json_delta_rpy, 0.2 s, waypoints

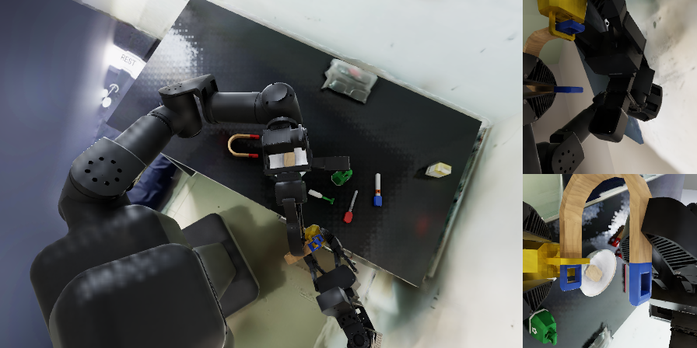R 340 -56 121, 15 87 -48, 94 2 34, 40. L 278 -48 225, -40 -91 -13, -32 1 95, 6. Camera 228 19 808, 11 19 -98, 87 -49 0

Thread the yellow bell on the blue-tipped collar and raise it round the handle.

{"right": {"position": {"x": -0.1, "y": -0.2, "z": -0.3}, "rotation": {"roll": 0.0, "pitch": 0.2, "yaw": -0.2}, "grip": 0.00}, "left": {"position": {"x": 18.4, "y": 0.9, "z": 5.1}, "rotation": {"roll": 0.4, "pitch": -0.4, "yaw": -0.4}, "grip": 0.00}}
